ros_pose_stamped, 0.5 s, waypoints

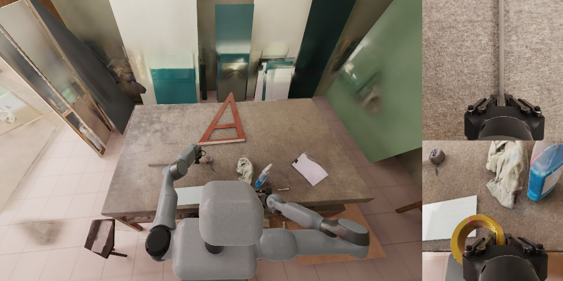R 351 -280 82, 41 27 -87, 6 -96 -27, 17. L 689 132 18, 18 0 -98, 98 2 18, 18. Camera -91 5 1337, 62 0 -79, -1 -100 -1
right_pose: {position: {x: 0.3510, y: -0.2804, z: 0.0816}, orientation: {x: -0.967, y: 0.000, z: -0.215, w: 0.138}}
right_gripper: {position: 0.0172}
left_pose: {position: {x: 0.6892, y: 0.1321, z: 0.0179}, orientation: {x: 0.697, y: 0.711, z: 0.063, w: 0.063}}
left_gripper: {position: 0.0177}

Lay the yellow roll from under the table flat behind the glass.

right_pose: {position: {x: 0.3866, y: -0.2313, z: 0.0826}, orientation: {x: -0.967, y: -0.027, z: -0.217, w: 0.132}}
right_gripper: {position: 0.0023}
left_pose: {position: {x: 0.6710, y: 0.1457, z: 0.0695}, orientation: {x: 0.700, y: 0.710, z: 0.053, w: 0.061}}
left_gripper: {position: 0.0206}
